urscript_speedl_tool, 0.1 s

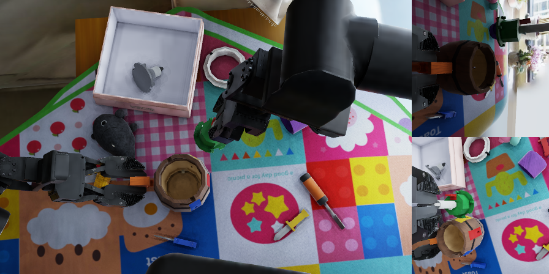R 22 893 238, -28 96 5, -23 -1 -97, 4. L -124 1049 161, 88 47 1, 1 0 -100, 16. Camera 1115, 0 97 23, 100 0 0

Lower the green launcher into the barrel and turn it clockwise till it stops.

speedl(in_tool([-0.058, 0.103, -0.016, 0.16, 0.12, 0.37]), a=5) # right
rq_move(255) # right
speedl(in_tool([0.000, 0.000, 0.000, 0.00, 0.00, 0.00]), a=5) # left
rq_move(255) # left
